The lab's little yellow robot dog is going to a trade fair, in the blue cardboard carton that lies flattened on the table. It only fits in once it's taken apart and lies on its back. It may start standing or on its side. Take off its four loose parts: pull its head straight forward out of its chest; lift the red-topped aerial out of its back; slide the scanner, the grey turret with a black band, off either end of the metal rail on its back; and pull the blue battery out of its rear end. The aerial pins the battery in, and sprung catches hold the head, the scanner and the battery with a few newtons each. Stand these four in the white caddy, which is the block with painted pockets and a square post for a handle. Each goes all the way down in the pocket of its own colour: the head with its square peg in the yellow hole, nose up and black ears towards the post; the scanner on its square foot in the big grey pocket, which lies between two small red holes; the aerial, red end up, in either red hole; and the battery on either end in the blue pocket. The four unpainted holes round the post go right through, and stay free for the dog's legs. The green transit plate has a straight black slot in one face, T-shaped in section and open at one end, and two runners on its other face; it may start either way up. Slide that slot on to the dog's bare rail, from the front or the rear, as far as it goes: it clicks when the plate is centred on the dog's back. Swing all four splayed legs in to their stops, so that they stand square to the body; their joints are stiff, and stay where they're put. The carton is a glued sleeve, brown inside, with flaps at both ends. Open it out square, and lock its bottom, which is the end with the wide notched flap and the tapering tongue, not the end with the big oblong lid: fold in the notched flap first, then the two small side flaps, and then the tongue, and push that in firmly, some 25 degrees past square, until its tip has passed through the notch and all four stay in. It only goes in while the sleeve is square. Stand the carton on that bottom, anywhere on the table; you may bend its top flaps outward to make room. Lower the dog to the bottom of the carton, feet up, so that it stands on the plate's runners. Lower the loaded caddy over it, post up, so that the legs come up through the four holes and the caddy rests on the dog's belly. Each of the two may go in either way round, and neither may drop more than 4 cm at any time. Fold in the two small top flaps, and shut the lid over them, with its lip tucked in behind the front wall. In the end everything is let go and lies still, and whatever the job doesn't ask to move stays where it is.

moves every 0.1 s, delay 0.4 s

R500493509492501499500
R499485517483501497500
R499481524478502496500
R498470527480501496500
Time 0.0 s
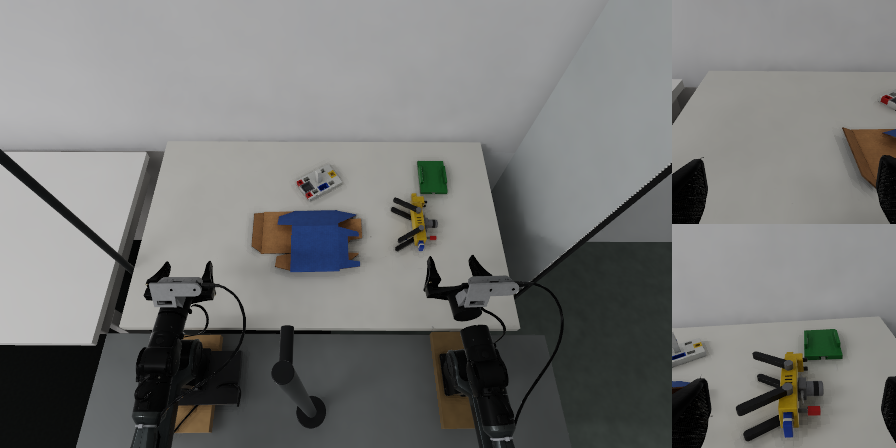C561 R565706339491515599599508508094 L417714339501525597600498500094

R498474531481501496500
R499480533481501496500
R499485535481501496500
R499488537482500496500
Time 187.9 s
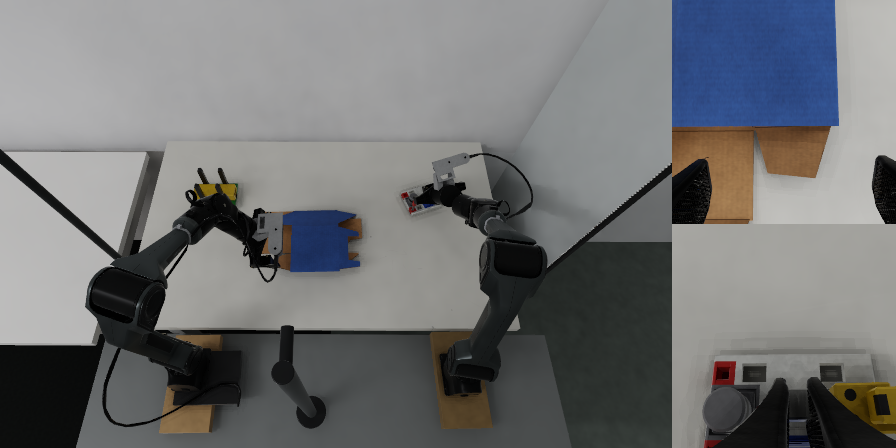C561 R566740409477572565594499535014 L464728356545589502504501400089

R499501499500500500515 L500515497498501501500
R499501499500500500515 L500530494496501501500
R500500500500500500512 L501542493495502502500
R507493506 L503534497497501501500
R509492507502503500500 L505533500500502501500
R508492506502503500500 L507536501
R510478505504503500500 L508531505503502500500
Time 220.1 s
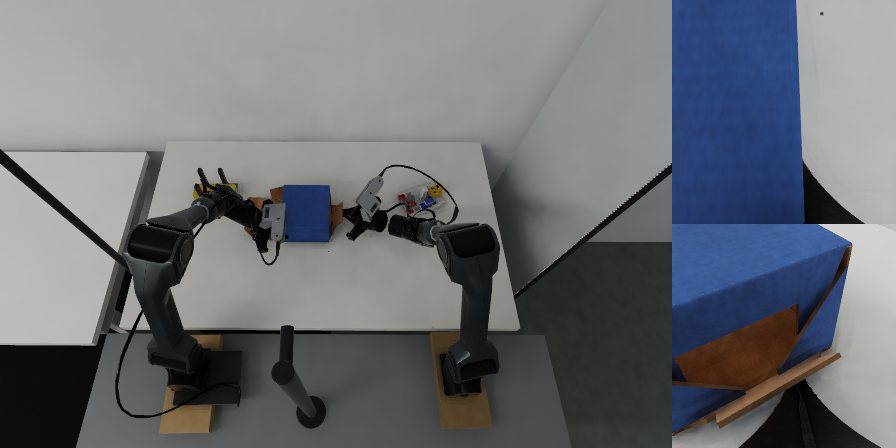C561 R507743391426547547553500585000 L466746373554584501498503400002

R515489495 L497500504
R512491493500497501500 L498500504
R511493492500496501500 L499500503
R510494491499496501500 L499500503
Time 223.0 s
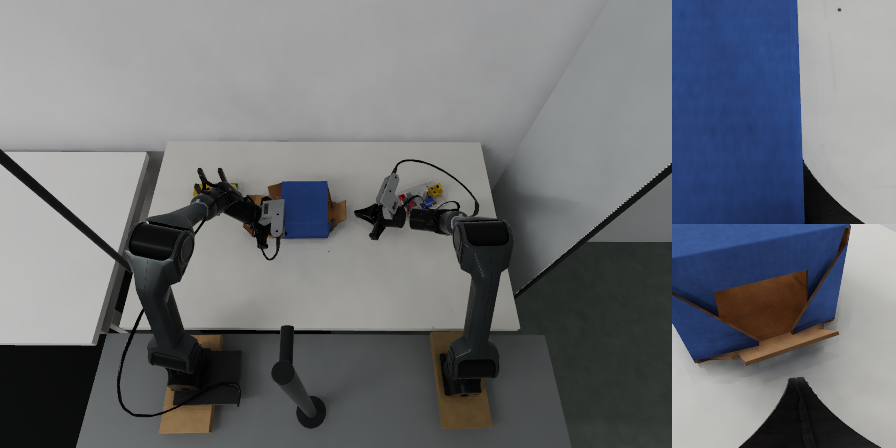C561 R515744391416543532536500593000 L465746376553584502501502400002

R479486498503497501500 L500500495
R476483497502498501500 L500500495
R477480500 L501500496
R479481502 L501500496
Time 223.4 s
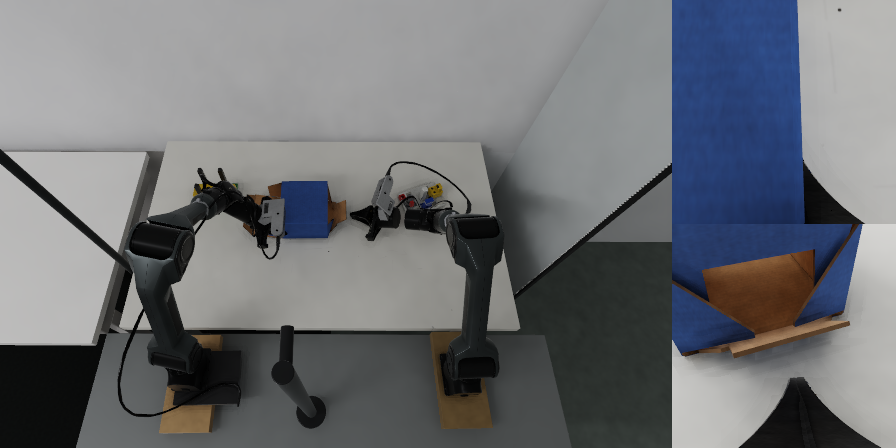C561 R513749392414542529532501595000 L465746376553585502501501400002

R481484503 L501500496
R484484502 L502500497
R484485503 L502500497
R484488503 L502500497
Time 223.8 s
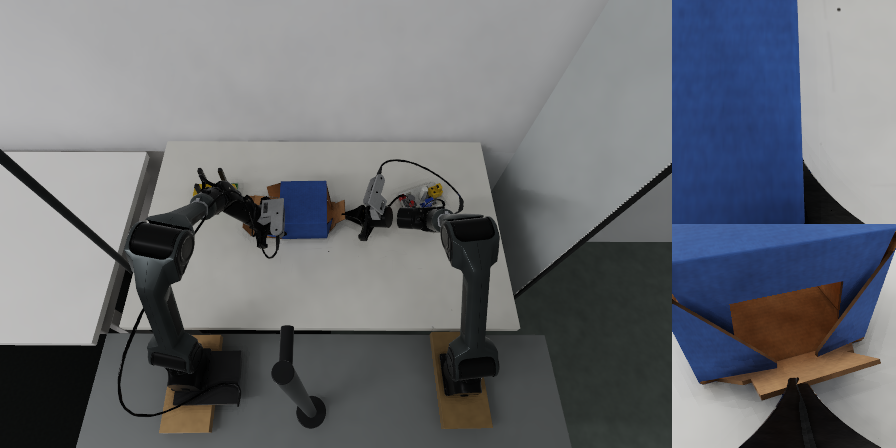C561 R507746390413542527530500595000 L464746376554584501502500400002

R484489502501500501500 L502500497
R485490502 L502500497
R488490502 L502500497
R488491503 L502500498
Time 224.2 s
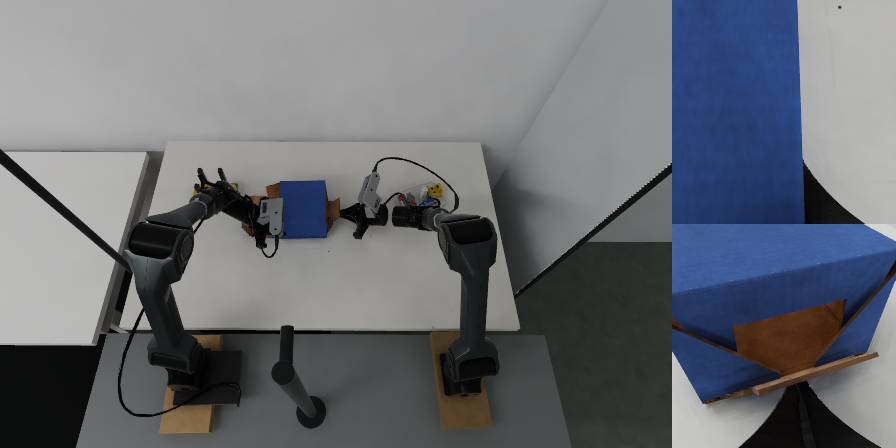C561 R503744391413542528531500595000 L464746376554584501503499400002

R487491505502501501500 L502500498
R486492505 L502500498
R489492505 L501500498
R493493505 L501500498
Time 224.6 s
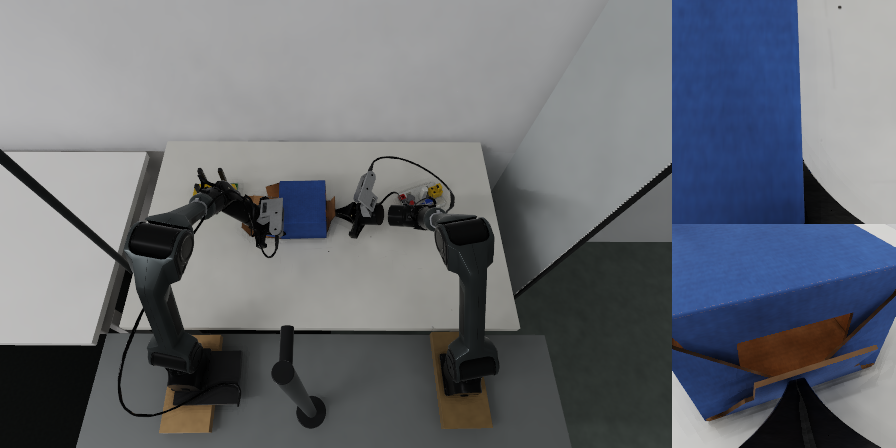C561 R501743391413542527530501595000 L464746376554584501503499400002

R494494504 L501500498
R495494504 L501500498
R495495504 L501500498
R496495504 L501500498
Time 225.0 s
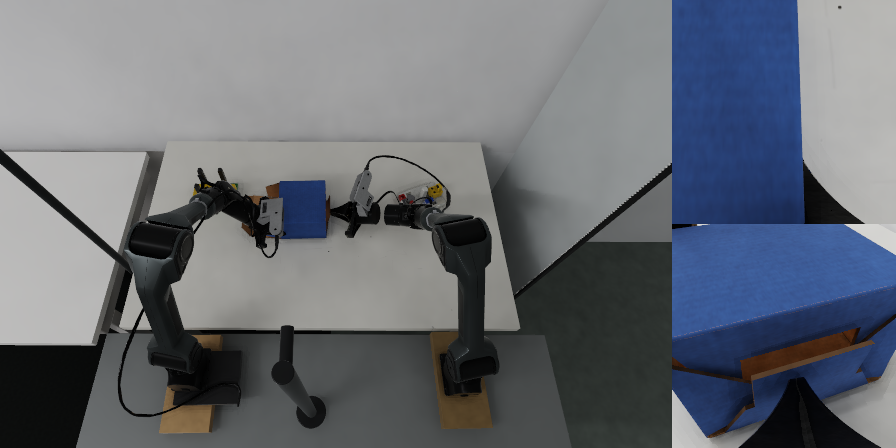C561 R498742391413541527530501595000 L464746376554584501503499400002

R498496502
R499497501
R499498500
R500498500
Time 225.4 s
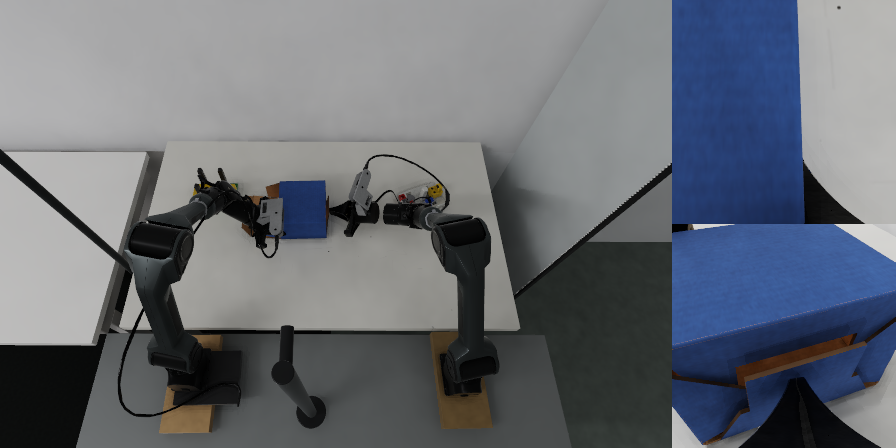C561 R497742391413541528531500595000 L464746376554584501503499400002

hold
hold
hold
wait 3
R494500499
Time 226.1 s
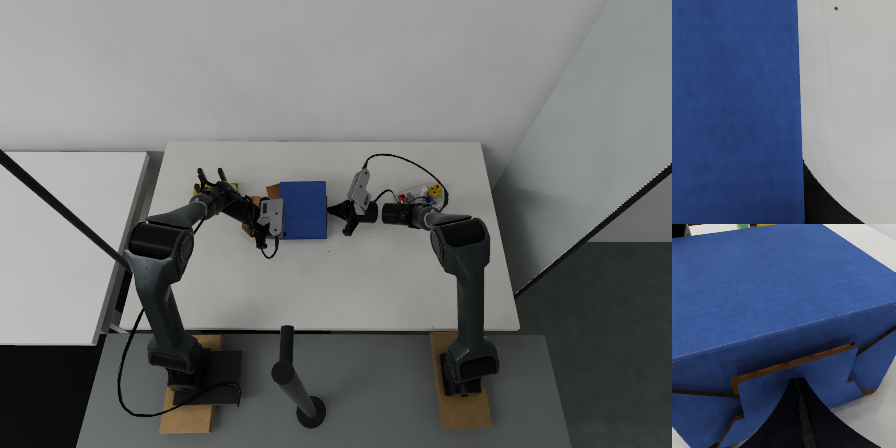C561 R497741392413541528531500595000 L464746375554584500502499400002

R487500498
R485501499
R485502499
R484502499
R484503498
R487503498
R488505497
R489506497
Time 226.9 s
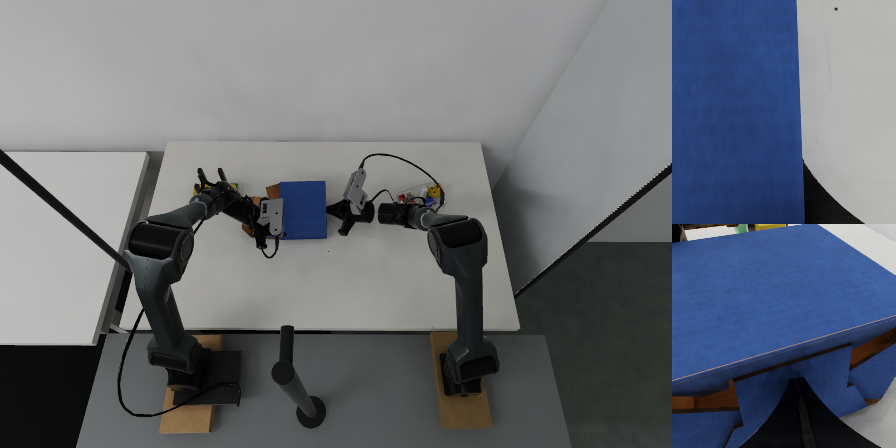C561 R494741392414541529532500595000 L464746375554584500503498400002

R488507497
R489507498
R489506499
R491506499
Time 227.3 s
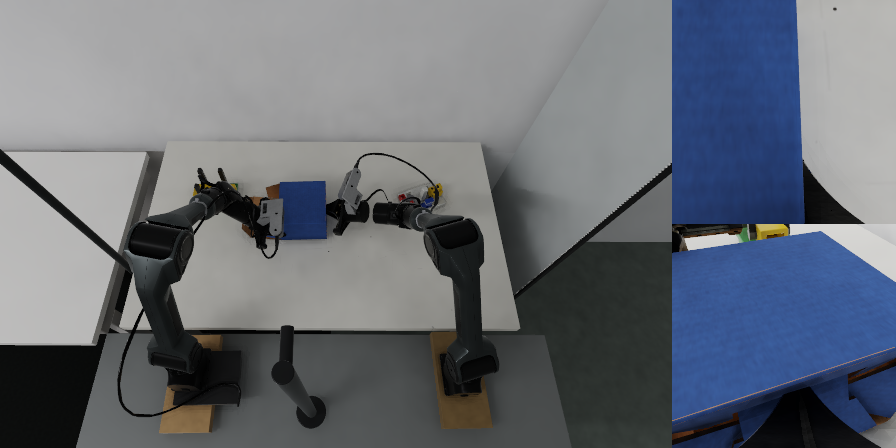C561 R491741392414541530532499595000 L464746375554584500502498400002

R494505498
R495505498
R496504498
R496504498
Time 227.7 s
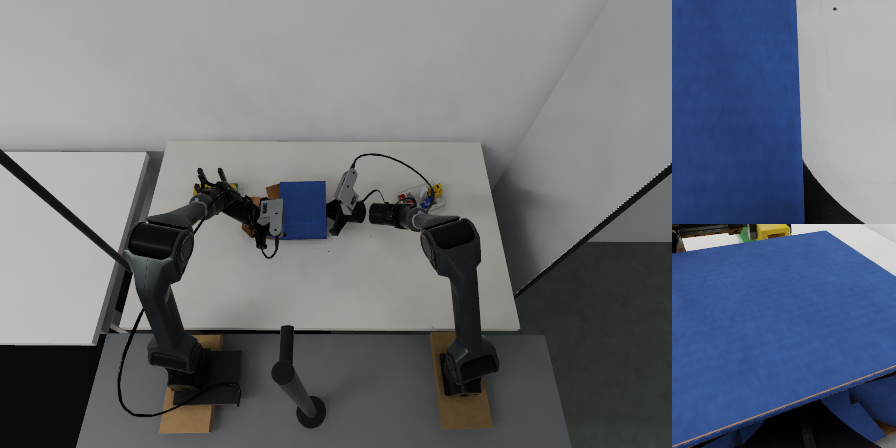C561 R488742392414541530532499595000 L464746375554584500502498400002

R496504498
R496504498
R497503498
R499502498
R499502498
R500502498
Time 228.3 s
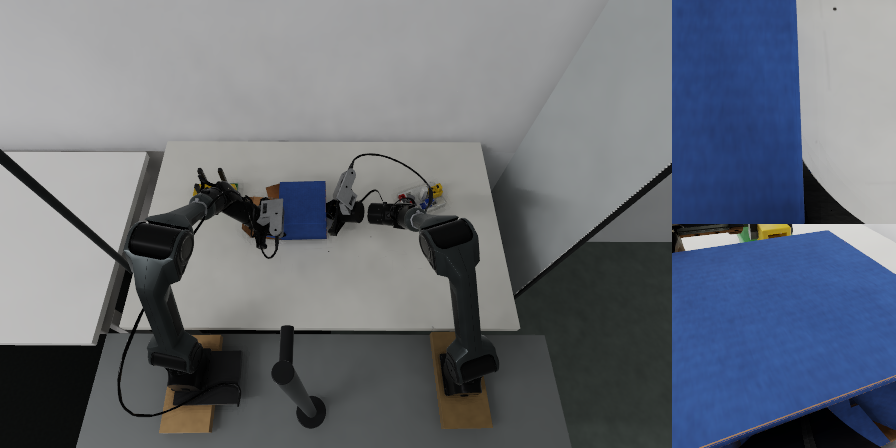C561 R488742393414541529532499595000 L464746375554584500502499400002

R500501498
R500501498
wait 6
R515499500499502500500
R529497501499503500500
R540495502499504499500
R548490504501505499500
R551487503501505499500
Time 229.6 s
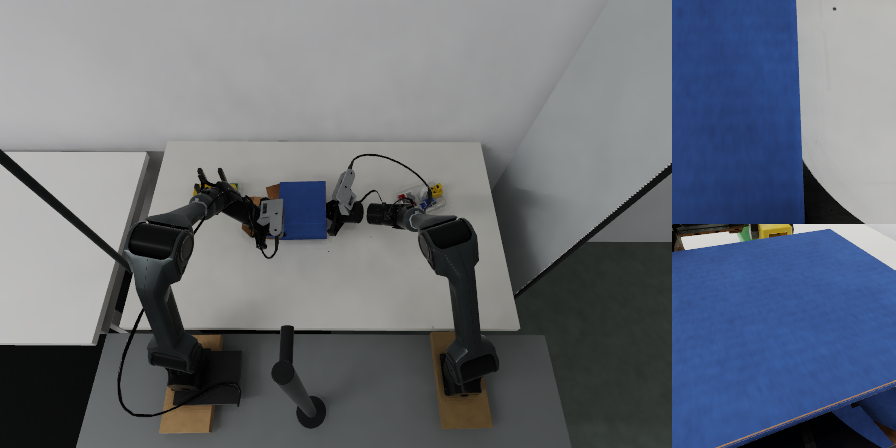C561 R487742392413541529532500595000 L464746375554584500502499400002

R543488502502504499500
R538489502501505499500
R534490502501505499500
R532492502501505499500
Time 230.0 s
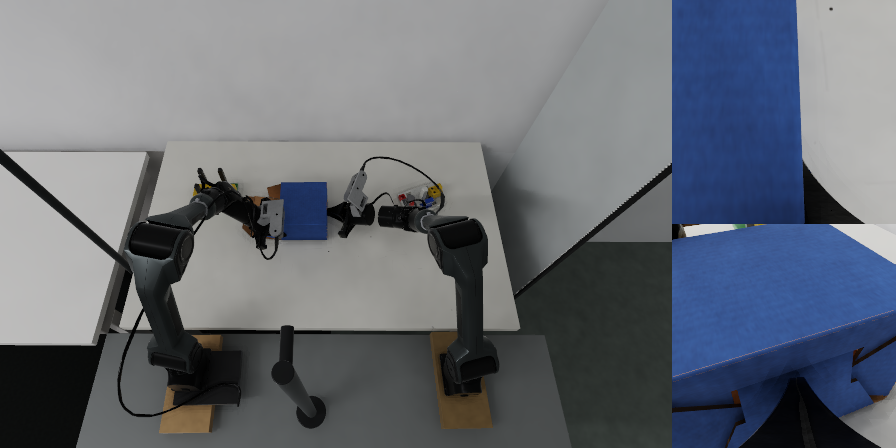C561 R496742391414542531534502594000 L464746375554584500500499400002

R530493503501505499500
R524495503500504499500
R521496503500503499500
R519497502499503499500
